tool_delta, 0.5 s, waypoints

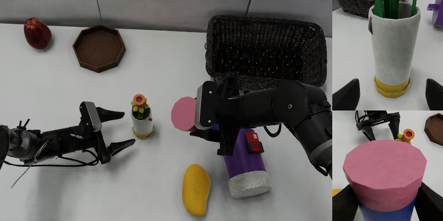R 60 687 296, -62 76 22, 7 -22 97, 58. L -100 901 359, 87 37 34, 37 -1 -93, 69. Camera 951, 0 91 41, 100 0 0

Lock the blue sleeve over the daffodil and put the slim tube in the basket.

R500500500500500500489 L496498505500499501501
